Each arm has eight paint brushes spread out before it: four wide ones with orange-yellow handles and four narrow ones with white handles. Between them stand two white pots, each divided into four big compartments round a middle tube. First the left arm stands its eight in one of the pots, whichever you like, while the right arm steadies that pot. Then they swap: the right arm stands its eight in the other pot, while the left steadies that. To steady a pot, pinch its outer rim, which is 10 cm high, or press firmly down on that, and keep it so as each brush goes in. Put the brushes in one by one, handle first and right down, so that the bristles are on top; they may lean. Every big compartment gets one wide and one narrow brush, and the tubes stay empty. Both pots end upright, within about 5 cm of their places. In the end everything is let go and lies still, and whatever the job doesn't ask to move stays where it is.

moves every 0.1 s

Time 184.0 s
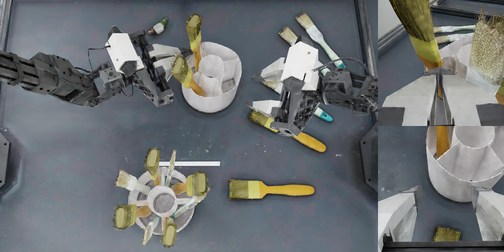C573 R530672318427564524528496596047 L499678340590512542542499409000

R512508505493504488500 L491527493497501509500
R513509506495505486500 L491527493497501509500
R516511507495504483500 L491527493497501509500
R520514510494504481500 L491527493497501509500
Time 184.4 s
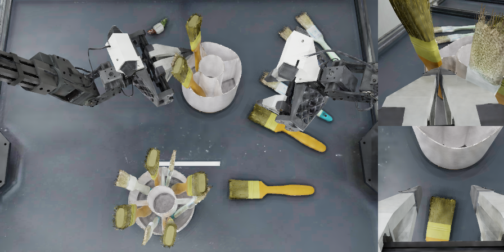C573 R537676320442578522535500594047 L499678340590512542542499409000

R521515511491506482500 L491527493497501509500
R522516511490508481500 L491527493497501509500
R522516510490508481500 L491527493497501509500
R522516510490508481500 L491527493497501509500
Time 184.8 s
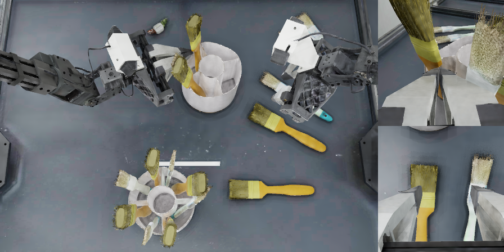C573 R546681324463591517544501590047 L499678340590512542542499409000

R522516510490508481500 L491527493497501509500
R522516510490509482500 L491527493497501509500
R519519510490508483500 L491527493497501509500
R515519510492507485500 L491527493497501509500
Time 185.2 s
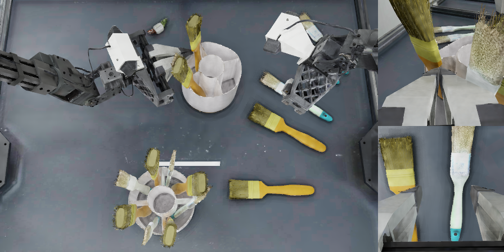C573 R554687327484598509554501584047 L499678340590512542542499409000

R510517509493506488500 L491527493497501509500
R505510506496503492500 L491527493497501509500
R499509505498501496500 L491527493497501509500
R496510504 L491527493497501509500
